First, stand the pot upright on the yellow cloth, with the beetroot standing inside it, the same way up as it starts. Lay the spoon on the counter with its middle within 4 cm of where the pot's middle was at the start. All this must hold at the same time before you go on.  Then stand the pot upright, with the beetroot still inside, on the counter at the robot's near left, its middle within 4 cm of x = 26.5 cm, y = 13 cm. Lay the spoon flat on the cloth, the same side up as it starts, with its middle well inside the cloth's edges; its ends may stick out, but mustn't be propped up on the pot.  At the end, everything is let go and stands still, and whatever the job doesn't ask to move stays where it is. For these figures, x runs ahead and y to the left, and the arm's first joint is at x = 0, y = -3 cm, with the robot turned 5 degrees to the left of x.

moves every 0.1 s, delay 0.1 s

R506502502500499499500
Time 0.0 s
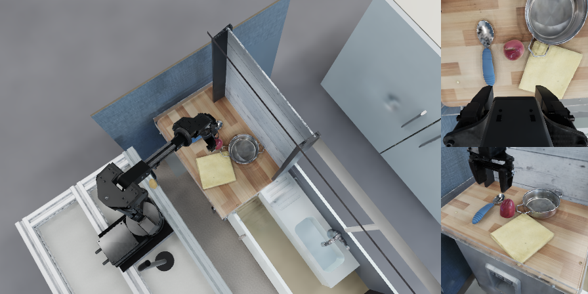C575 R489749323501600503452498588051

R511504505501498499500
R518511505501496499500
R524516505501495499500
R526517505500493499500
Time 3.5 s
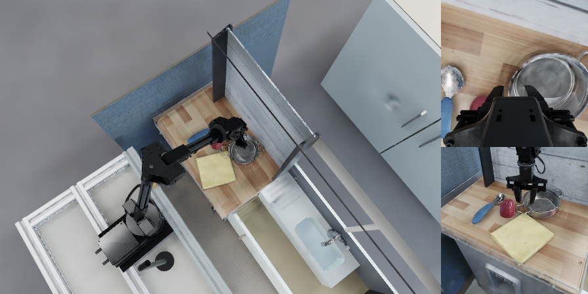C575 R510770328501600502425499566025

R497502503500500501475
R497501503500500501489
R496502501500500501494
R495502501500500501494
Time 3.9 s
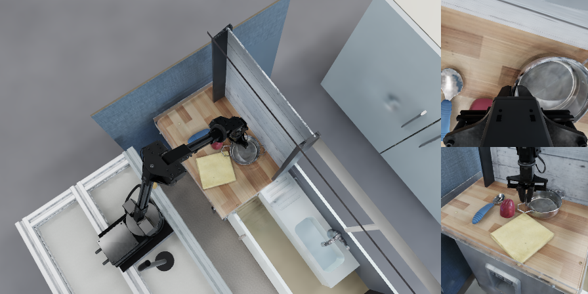C575 R511770329502600502425500566006

R495502502500500501494
R497495501
R497489500
R498483498
R499481496500501500494
R500482498
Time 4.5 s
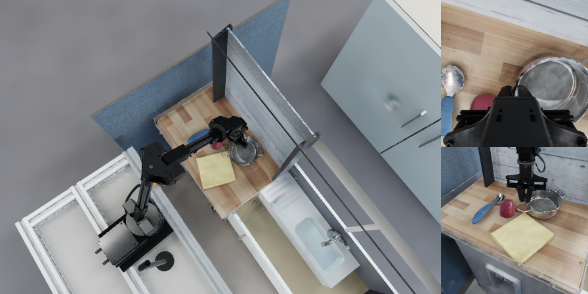C575 R510769328500600501425499566006

R500485498
R501491498
R501494499
R501496499
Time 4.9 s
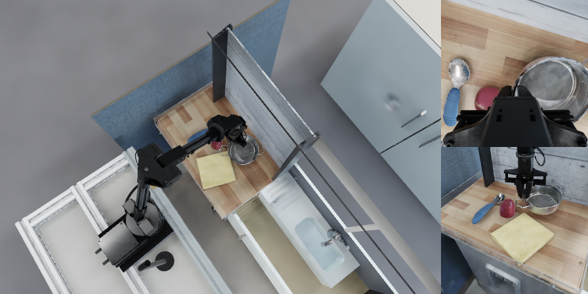C575 R509765328500600501425499567006

R502495499
R501495500
R501495500
R501496499
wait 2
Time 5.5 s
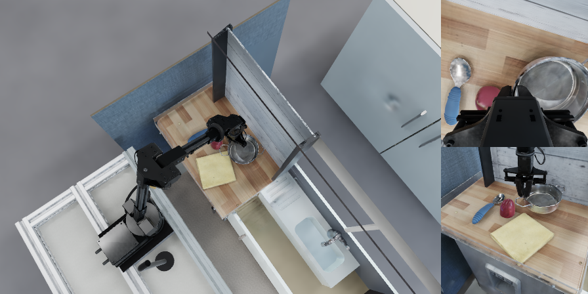C575 R509764328500600501425499566006

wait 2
R495502497499502501494
R489505494499504502494
R483502491500508501494
R478501490500512501494
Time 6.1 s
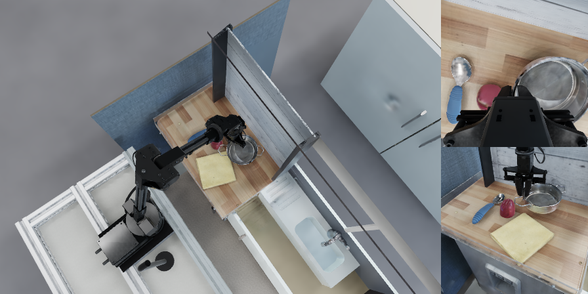C575 R508764327500600501429499570006

R479500490500514501494
R479500490500515501494
R479501491501514500494
R479501492500514500494
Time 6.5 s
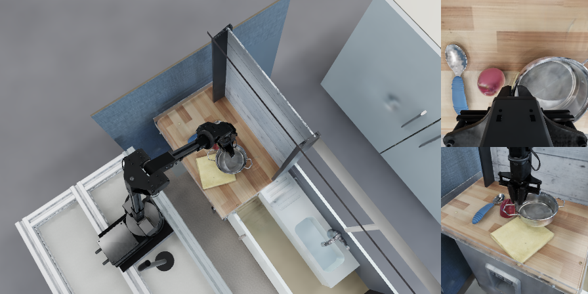C575 R501763321500600501447499585006

R481502493500514500494
R482503493500512500494
R485504494500509501494
R486507495500505501494
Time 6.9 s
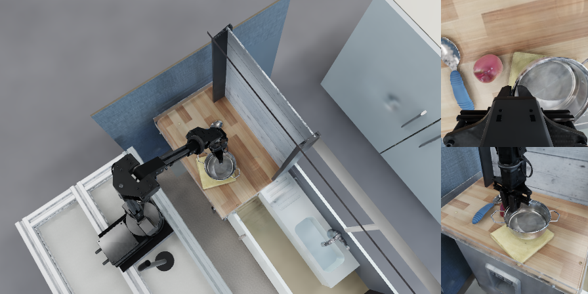C575 R495763317501600500466500594006

R491505498
R494507500
R496509501
R494511500499499502494
